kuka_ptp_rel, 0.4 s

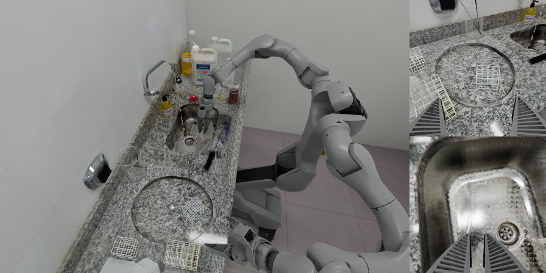R joints 24 -44 -131 -90 56 -29 42, 558 -177 142, 8 27 -96, 98 -18 3, 21. L joints 149 47 -80 -122 -45 42 -59, 360 467 319, 67 -38 -64, -50 -87 0, 118. Camera 360 724 1153, 13 -64 -75, -98 -20 0

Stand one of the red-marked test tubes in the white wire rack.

R: PTP_REL {A1 -5.19, A2 5.39, A3 2.19, A4 4.19, A5 1.85, A6 0.00, A7 -1.97}
R: GRIP(22.1)
L: GRIP(120.0)
